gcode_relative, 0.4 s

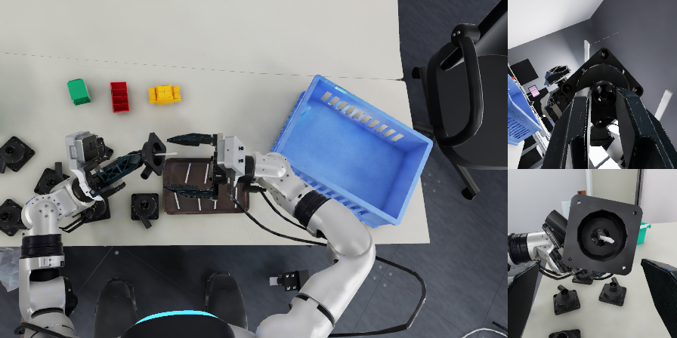R 292 1 185, 10 99 5, 99 -9 -7, 74. L 304 54 186, 31 -78 55, -44 39 81, 17. Camera 141 3 860, 20 -19 -96, -6 -98 18

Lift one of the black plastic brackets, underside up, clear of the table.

T1 G91 G1 X-1.4 Y0.3 Z-2.2 A3.9 B5.7 C-3.7 S73.7
T2 G91 G1 X0.0 Y0.0 Z0.0 A0.0 B0.0 C0.0 S0.0
